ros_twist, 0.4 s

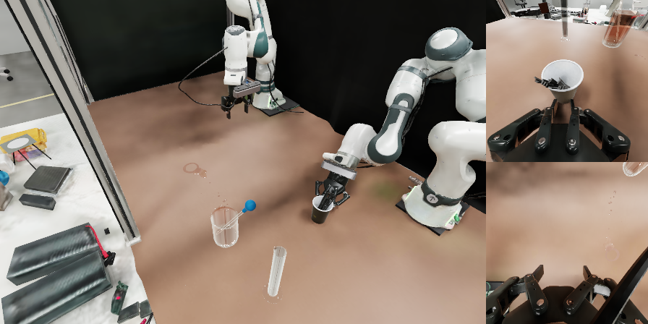R 407 -188 217, 0 0 -100, 100 1 0, 88. L 327 306 24, 67 24 -70, 34 -94 0, 33. Camera 924 659 789, -41 -64 -65, -84 54 0

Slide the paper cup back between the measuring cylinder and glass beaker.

right_twist: {linear: {x: 0.000, y: 0.000, z: 0.000}, angular: {x: 0.00, y: 0.00, z: 0.00}}
right_gripper: {position: 0.088}
left_twist: {linear: {x: 0.103, y: 0.004, z: -0.001}, angular: {x: 0.04, y: -0.10, z: -0.07}}
left_gripper: {position: 0.032}
